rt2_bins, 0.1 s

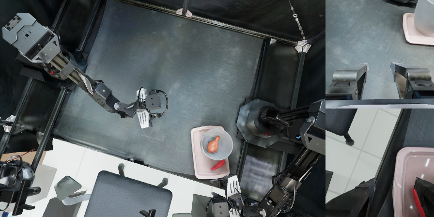R -318 -313 93, -2 54 -84, 91 37 21, 40. L -78 -34 91, 29 -70 -65, -91 -41 5, 38. Camera -234 -83 960, 18 5 -98, 28 -96 0

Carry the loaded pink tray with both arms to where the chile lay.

0 128 129 128 128 128 128 101 128 128 128 128 128 128 105
